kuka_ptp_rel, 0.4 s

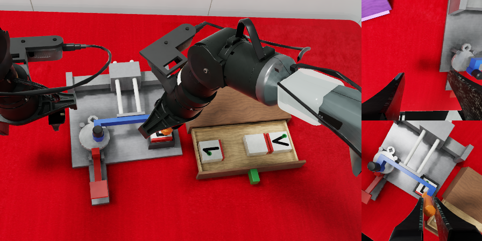R joints 34 104 -71 1 47 -6, 325 -88 109, 22 17 -96, 61 -80 0, 17. L joints -25 103 -70 -4 59 -27, 321 145 102, 7 0 -100, 7 -100 0, 74. Camera 4 4 690, 46 -17 -87, -11 -99 13

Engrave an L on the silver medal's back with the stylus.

R: PTP_REL {A1 -2.08, A2 8.09, A3 -13.77, A4 -0.25, A5 6.17, A6 0.43}
R: GRIP(3.7)
L: GRIP(74.2)
